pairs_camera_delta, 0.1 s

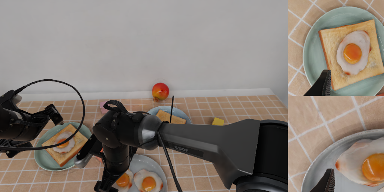R -68 217 494, -5 72 69, 36 -63 69, 96. L -276 99 493, 0 29 96, 77 -61 19, 95. Camera 544, 1 -73 -68

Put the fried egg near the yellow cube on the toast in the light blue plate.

R: position x=+1 y=+6 z=+4 rotation rx=-0.7 ry=+1.1 rz=-0.4 grip=+1 | L: position x=+0 y=+0 z=+0 rotation rx=+0.0 ry=+0.0 rz=-0.1 grip=+1
